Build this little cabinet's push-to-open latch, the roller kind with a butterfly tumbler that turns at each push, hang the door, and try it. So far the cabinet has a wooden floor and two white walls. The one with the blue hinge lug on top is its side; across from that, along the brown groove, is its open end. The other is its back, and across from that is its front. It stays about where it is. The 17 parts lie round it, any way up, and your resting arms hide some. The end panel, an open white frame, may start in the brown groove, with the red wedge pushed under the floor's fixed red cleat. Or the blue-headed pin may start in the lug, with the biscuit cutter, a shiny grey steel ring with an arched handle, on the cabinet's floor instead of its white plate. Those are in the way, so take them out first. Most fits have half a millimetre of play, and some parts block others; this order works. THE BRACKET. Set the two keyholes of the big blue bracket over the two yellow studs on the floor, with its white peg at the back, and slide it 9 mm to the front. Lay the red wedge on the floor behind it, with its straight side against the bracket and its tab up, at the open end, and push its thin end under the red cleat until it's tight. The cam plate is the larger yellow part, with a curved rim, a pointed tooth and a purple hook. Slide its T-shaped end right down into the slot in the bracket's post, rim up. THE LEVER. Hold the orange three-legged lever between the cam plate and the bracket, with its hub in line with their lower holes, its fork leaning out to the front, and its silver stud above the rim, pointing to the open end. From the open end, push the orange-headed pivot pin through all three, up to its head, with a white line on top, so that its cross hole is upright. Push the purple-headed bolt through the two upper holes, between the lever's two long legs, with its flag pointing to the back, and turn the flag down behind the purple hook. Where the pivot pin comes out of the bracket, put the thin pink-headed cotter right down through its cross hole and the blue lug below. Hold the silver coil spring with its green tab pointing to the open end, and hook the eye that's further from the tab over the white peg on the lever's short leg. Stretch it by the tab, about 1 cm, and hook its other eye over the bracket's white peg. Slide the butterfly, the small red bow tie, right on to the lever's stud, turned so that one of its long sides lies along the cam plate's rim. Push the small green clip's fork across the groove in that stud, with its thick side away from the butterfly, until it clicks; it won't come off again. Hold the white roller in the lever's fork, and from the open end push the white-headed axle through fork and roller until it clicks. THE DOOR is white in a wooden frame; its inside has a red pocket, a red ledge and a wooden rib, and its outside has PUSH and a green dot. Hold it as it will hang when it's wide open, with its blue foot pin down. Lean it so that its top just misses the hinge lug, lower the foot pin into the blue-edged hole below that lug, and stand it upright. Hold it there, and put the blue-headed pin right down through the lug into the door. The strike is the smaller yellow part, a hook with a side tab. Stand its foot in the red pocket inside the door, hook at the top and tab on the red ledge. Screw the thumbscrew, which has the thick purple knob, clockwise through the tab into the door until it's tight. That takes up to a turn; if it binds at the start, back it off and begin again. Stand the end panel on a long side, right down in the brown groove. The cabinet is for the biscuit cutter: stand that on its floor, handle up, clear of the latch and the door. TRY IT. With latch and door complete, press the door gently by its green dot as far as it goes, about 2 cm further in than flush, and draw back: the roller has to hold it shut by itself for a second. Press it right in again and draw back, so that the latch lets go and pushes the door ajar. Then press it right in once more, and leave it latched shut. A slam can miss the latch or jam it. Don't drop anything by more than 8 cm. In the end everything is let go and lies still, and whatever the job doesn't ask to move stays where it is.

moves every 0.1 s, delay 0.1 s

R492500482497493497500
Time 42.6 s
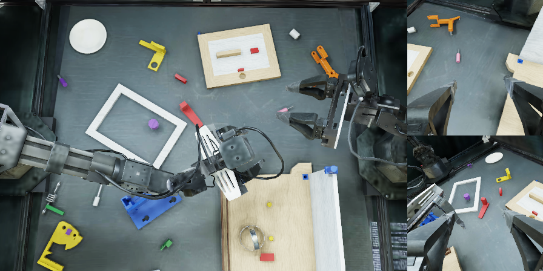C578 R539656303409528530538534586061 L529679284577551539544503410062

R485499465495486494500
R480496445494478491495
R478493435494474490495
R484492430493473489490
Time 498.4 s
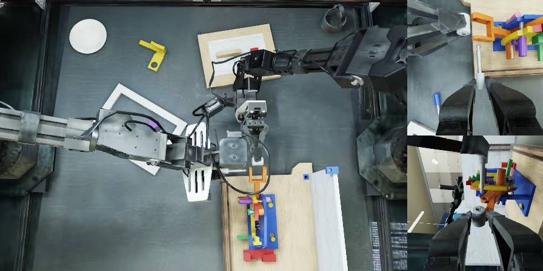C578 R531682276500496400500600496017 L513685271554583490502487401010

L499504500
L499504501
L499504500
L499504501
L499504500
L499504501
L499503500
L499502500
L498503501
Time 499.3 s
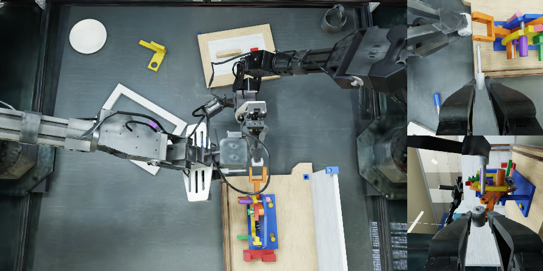C578 R531682275500497400500600497017 L513685272554584490502487401010

L499502501
L499502500
L499502500
L499502501
L499502501
L499502500
L499502500
hold
L499502501
L499502501
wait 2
R500501498
R500501497
R499502497
R500501497
R499501498
R499502498
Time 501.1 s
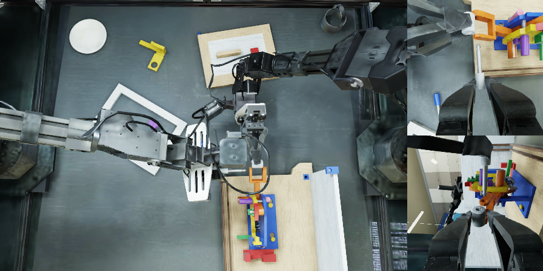C578 R531682274501497400501600497017 L513686272554584490502487401010

R499503497
R500503496
R500503495
R500503495
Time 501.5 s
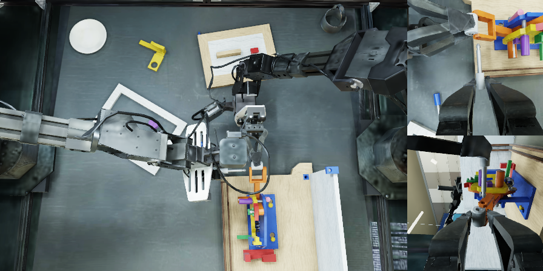C578 R531683273501497400501600497017 L513686272554584490502487401010

R500503495
R500504495
R500503496
R500503498
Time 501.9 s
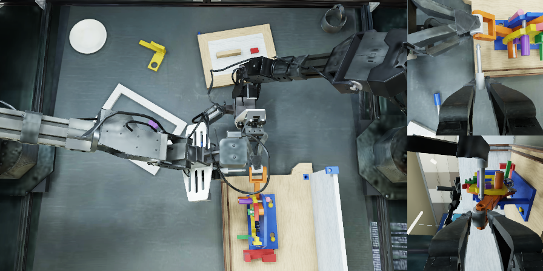C578 R531684271501497400501600497017 L513686272554584490502487401010

hold
hold
hold
hold
hold
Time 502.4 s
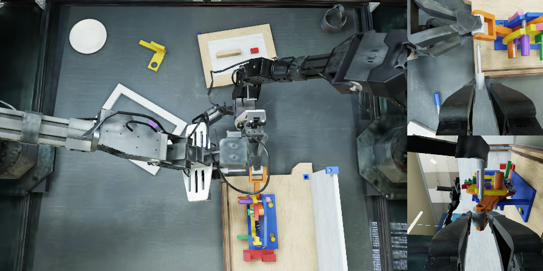C578 R531684271501497400500600497017 L513686272554584490502487401010

hold
hold
hold
hold
hold
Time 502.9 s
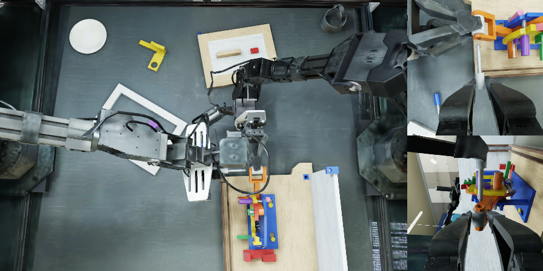C578 R531684271500497400500600497017 L513686272554584490502487401010

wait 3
L501500500
L502499500
L502500500
L503500500
L504498499
L505497500
L506495500
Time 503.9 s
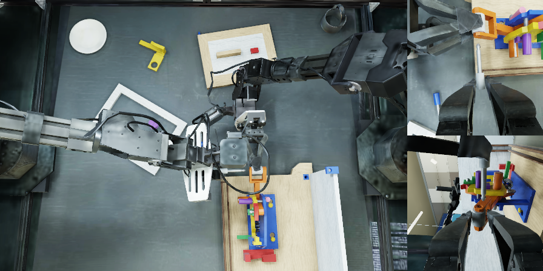C578 R531684271500497400500600497017 L512687272553584490502487401010

L507496500
L507496500
L507495499
L507495500
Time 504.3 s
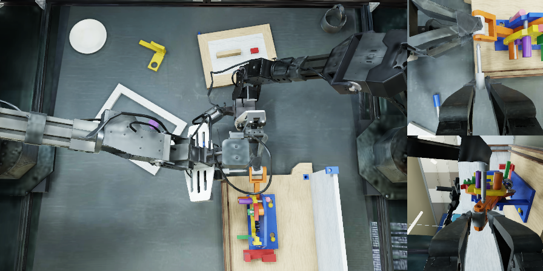C578 R531684271500497400500600497017 L513687272553584490502487401010

L507495501
L506496501
L507495500
L507496500
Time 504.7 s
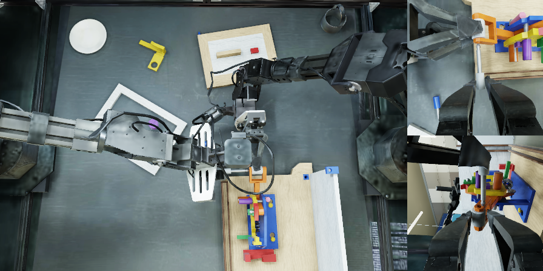C578 R531684271500497400500600497017 L514687272553584490502487401010

L506496500
L508495500
L509495500
L500500500500500500500
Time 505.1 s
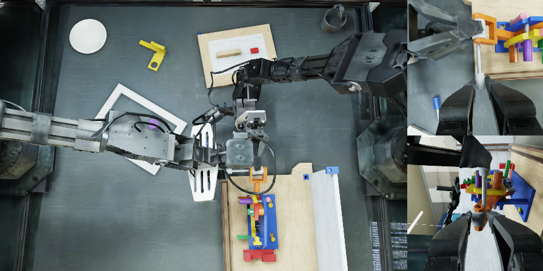C578 R531684271501497400501600497017 L515687272552585490502487401010

L500500500
hold
hold
hold
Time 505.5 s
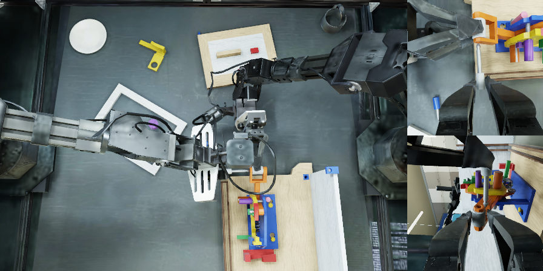C578 R531684271501497400501600497017 L515687272552585490503487401010

L499497500
L496497500
L495494500500501499500
L494492500
L494489500501502498500
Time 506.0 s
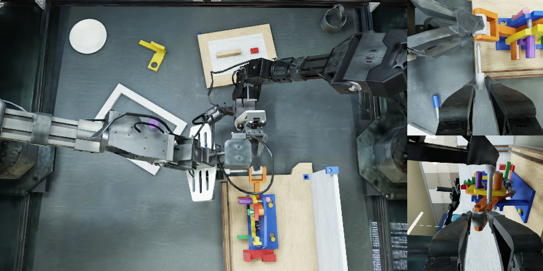C578 R531684271500496400500600496017 L513688272552585490502487401010

L494490501
L497491500
L501492500
L502493501
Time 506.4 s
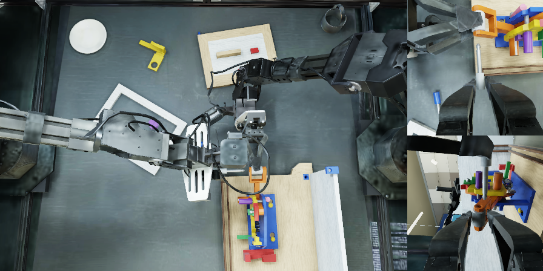C578 R531684271500497400500600497017 L512687272552585490502487401010

L504493501
L504494500
L506493500
L507494500
L507495500
L506496501
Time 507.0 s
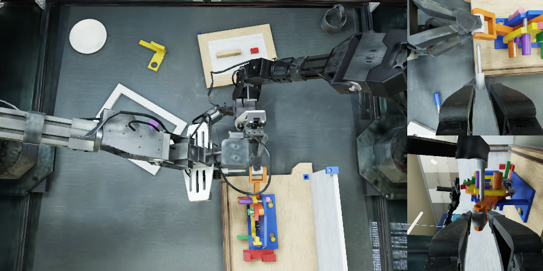C578 R531684271500497400500600497017 L513686272552585490501487401010

L504497500
L504497501
L504497501
L503497501
L503497500
L503497500
L503497500
L503497500
L503497501
L503497500
L503497500
L503497501
L503497500
L503497500
L503497500
L502498500
L502498500
L502498500
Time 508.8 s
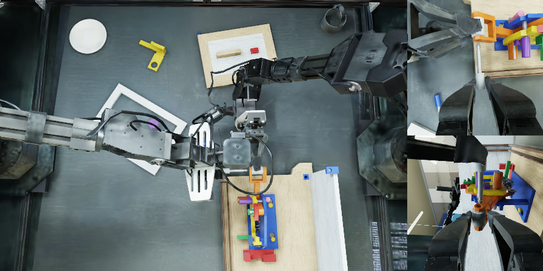C578 R531684271500497400500600497017 L514686272553584490501487401010

L502498500
L502498500
L502498500
L502498500
L502498500
L502499500
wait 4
L501499500
L502499500
L503500500
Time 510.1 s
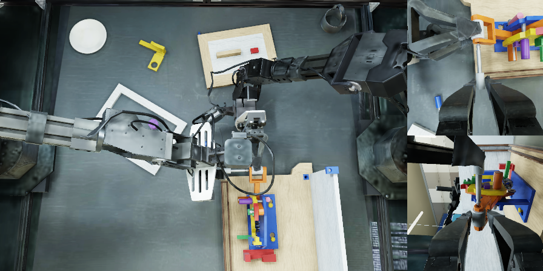C578 R531684271500497400500600497017 L514685272553584490501488401010

L504500500
L503500500
L503499500
L503500501
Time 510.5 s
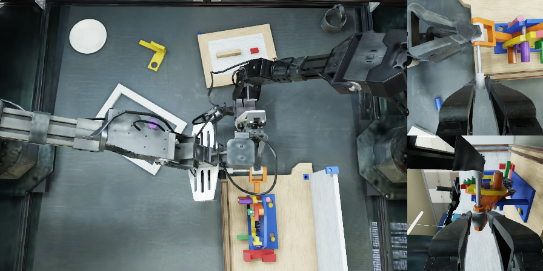C578 R531684271500497400500600497017 L515685272553584490501488401010

L504499501
L503498500
L502499500
hold
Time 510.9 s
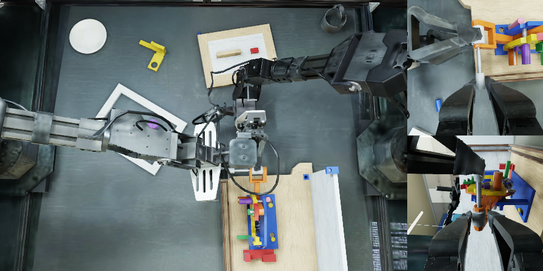C578 R531684271500497400500600497017 L516685272552585490501488401010

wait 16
L501499501
hold
L502500500
L503500500
L503500500
L503499499
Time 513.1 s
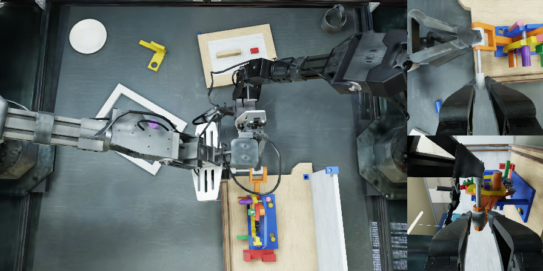C578 R531684271501496400500600496017 L517685272553584490501488401010

L504499500
L506499500
L506500501
L506500501
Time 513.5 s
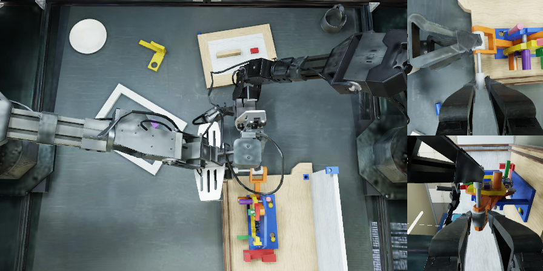C578 R531684271501496400500600496017 L519685272553584490501488401010

L506499500
L505499501
L505499500
L506499500
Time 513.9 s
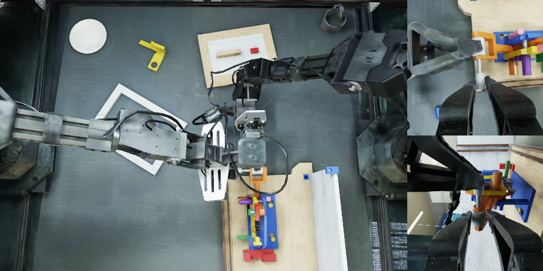C578 R531684271500496400500600496017 L520685272553584490501488401010

L506499500
L506499500
L506499500
L506499500
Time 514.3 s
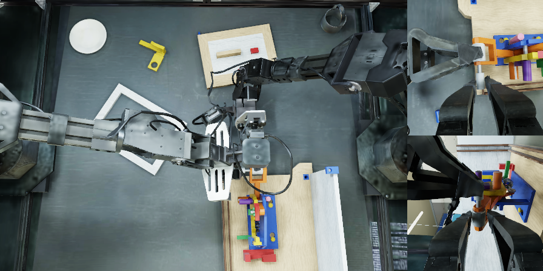C578 R531684271500497400500600497017 L522685272553584490501488401010

L506498501
L506499500
L506499500
L506499500
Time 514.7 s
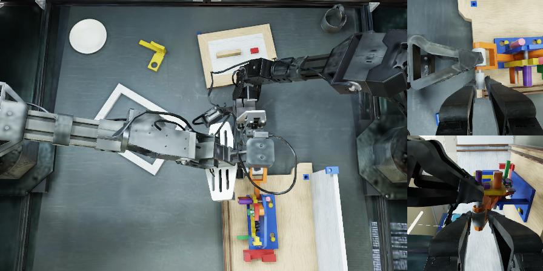C578 R531684271500497400501600497017 L524685272552585490501488401010

L506499500
L506499500
L507499499
L500500500
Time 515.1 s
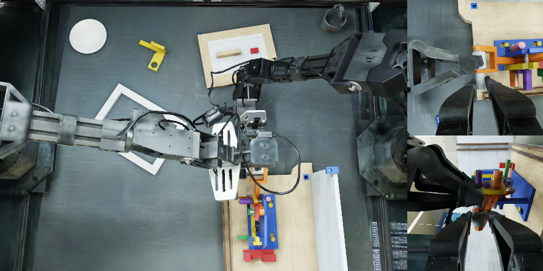C578 R532684271501497400501600497017 L525685272552585490501488401010

R498499500 L500500500500500500500
hold
R498499500
R498499500 L499500500
R498499500 L498499500
L497499500
L496499500
L494500500
L494499500
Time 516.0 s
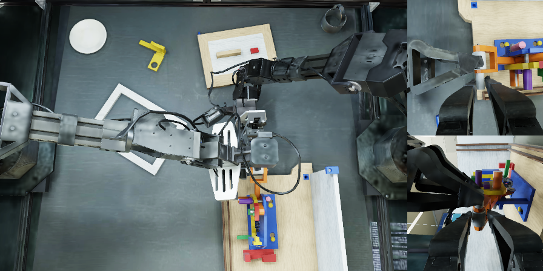C578 R531684271501497400501600497017 L525686272552585490501488401010

L494498500
L493498500
L492499500
L491498500
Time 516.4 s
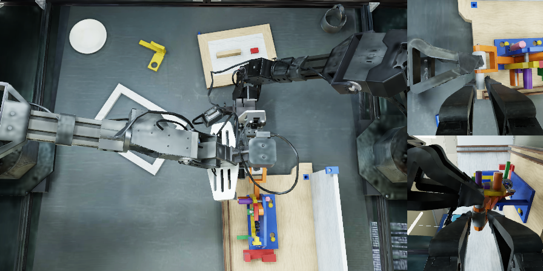C578 R531684271500497400500600497017 L524686272552585490501487401010

L491499501
L491498501
R502500500 L491498501
L492498501
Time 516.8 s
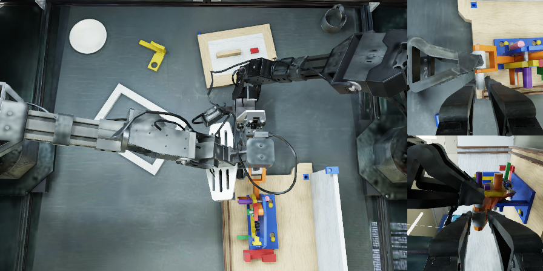C578 R531684271499496400500600496017 L524685272553584490501487401010

R502500500 L500500500500500500500
R502500500
R502500500
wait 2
R500500500501499500514 L500501500500500500514
R499499500500500499500 L501502500
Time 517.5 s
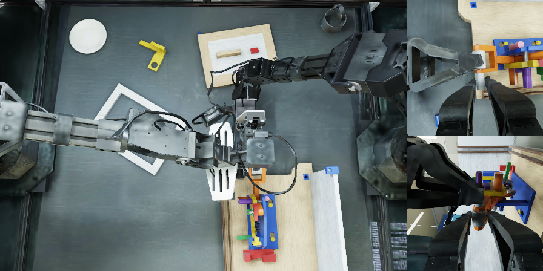C578 R531684271500496400500600496019 L524685272553584490501487401012

R497499500 L501502500500500501505
R497499499500501501496
R497499500 L500503500
R497499499 L499503500
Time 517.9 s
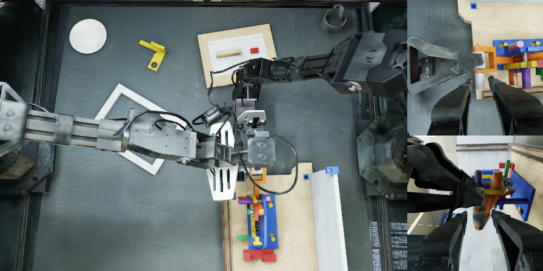C578 R531684271501497400501600497028 L524685272553584490501487401020

R497499499 L499503500
R497499500 L500502500
R498500500 L499503500
R498500507 L495496501
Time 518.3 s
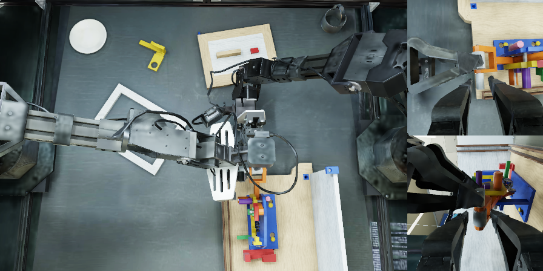C578 R531684271500497400501600497026 L524685272553584490501487401020

R499500515 L491490501
R500501514 L492490501
R501502516 L491488501
R501504515 L489489502
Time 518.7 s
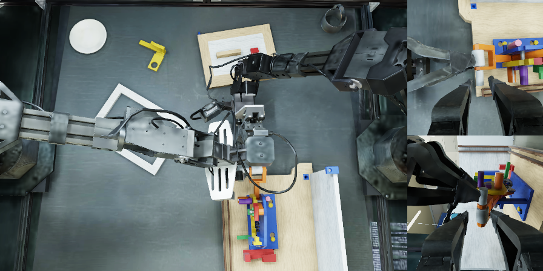C578 R530683275501498400498600498026 L523682272553584490501487401020

R501504515 L489489502
R501504513 L490490502
R502504512499500497500 L491491501
R501504511499500497500 L491492501
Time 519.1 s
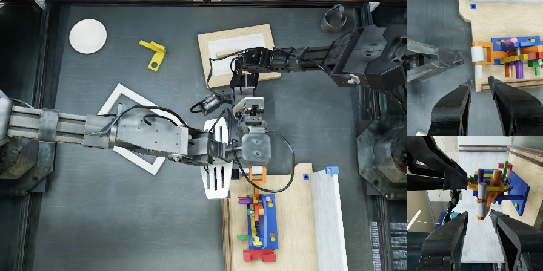C578 R530683279501498400499600498026 L521679273553584490501487401020

R501504511 L491493501
R501504511 L491493501
R501504509 L492495501
R501503506 L494498501
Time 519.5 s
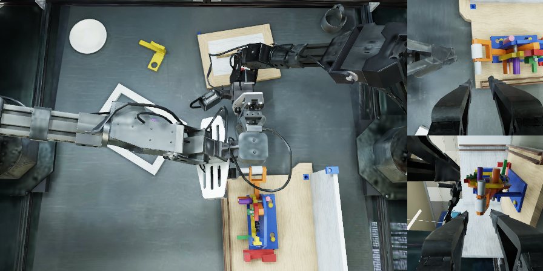C578 R530683281501497400499600497026 L519676273553584489501487401020

R501503503 L495500501
R501504503 L495501501
R501504503 L496500501
R501503502 L496499501
R501503503 L496499500
R501504502 L497499501
R501504502 L496499500
R501504503 L496499500
R501504502 L497499501
R502504502 L497500501
R501503502 L497499501
R501503502 L496500500
R501504503 L496499500
R501504502 L497499501
R502504502 L497500501
R501502502 L497500500
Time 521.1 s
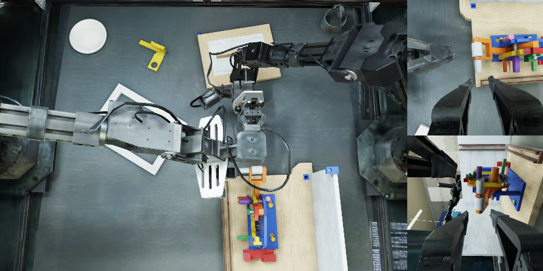C578 R530684282501497400500600497026 L519676273553584490501487401020

L497500501
L497500501
L498500501
L497500500
L498501501
L497500500
L497500501
L498501501
R497492513502502500500 L481497503500500500504
R494483526505503500500 L465493504501500501500
R480490541520509502500 L453501516502502504509
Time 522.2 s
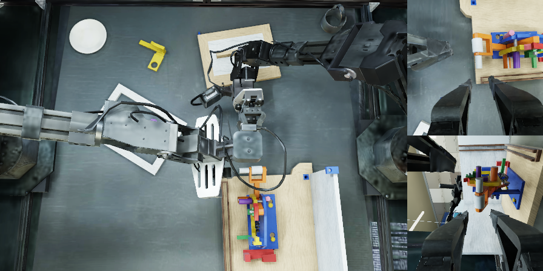C578 R530683284500497400502600497026 L515676273552585490501487401022

R468500548533513503500 L449514528504503507507
R460507551540516504504 L446525536504503510510
R457508552541517504500 L446528538504503511507
R456508553542518504500 L446528536504503511510
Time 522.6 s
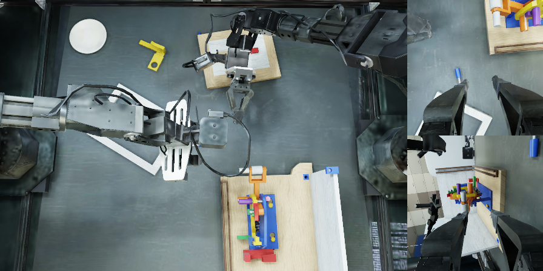C578 R520686300485533407504595532028 L499679283546588492497492400033

R456507555542518504500 L446529534504503511507
R457506556542518504500 L445529533503503511505
R456504557542517504500 L444530533503503512500
R455502554542516503500 L451526528502502510500
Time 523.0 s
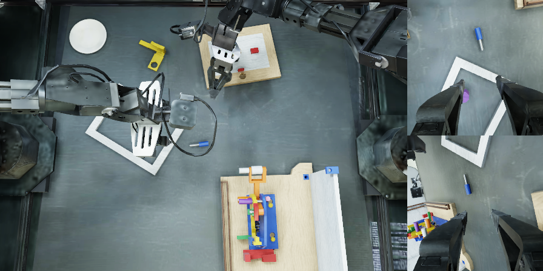C578 R505693323466575443518564574029 L479688298534594495492498400041

R454501553542516503500 L457523523502502509500
R453496554543516505500 L473516512501501506500
R452493555543515507500 L485511503500501504500
R456491547538512507500 L493508498499501503500
